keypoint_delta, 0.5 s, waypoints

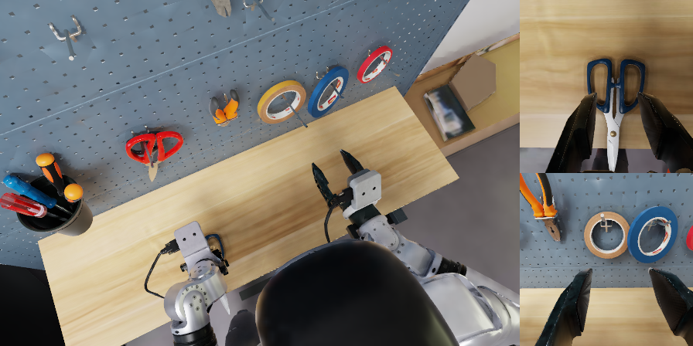R 130 602 229, -43 10 90, 90 0 43, 59. L -117 758 76, -18 92 36, 91 1 42, 39. Camera 821, 0 94 33, 100 0 0

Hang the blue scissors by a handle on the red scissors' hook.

R500500500496500498504500502 L502549499500501497507501504
